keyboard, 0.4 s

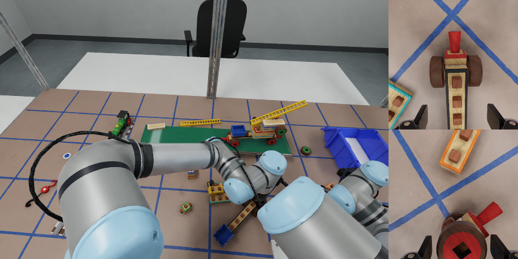R 570 830 331, 6 100 6, 82 -1 -57, 68. L 236 803 320, -2 100 -4, 63 -2 -77, 72. Camera 897, 1 74 67, 100 -1 0

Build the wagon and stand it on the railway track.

R> a1 r18 s1 x1 L> x1
